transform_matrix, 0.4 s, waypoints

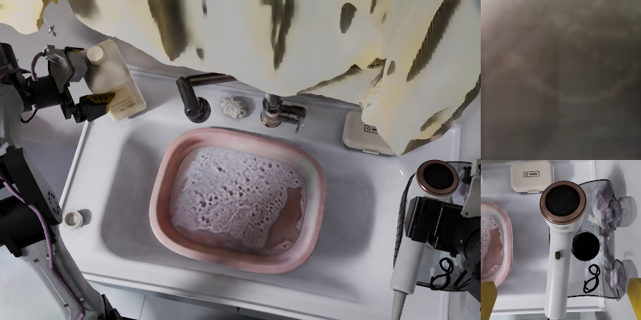R 273 -282 332, 47 -1 -88, -3 -100 0, 94. L 465 354 167, 57 -75 -34, -79 -61 0, 81. Camera 58 -4 1085, 31 6 -95, 20 -98 0
right matrix: 0.882 -0.028 0.471 0.273 -0.025 -1.000 -0.013 -0.282 0.471 0.000 -0.882 0.332; gripper: 0.094
left matrix: 0.201 -0.794 0.574 0.465 -0.269 -0.608 -0.747 0.354 0.942 -0.004 -0.335 0.167; gripper: 0.081

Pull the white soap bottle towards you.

right matrix: 0.882 -0.027 0.471 0.273 -0.024 -1.000 -0.013 -0.282 0.471 0.000 -0.882 0.332
left matrix: 0.223 -0.795 0.564 0.464 -0.256 -0.606 -0.753 0.354 0.941 0.023 -0.339 0.154; gripper: 0.042
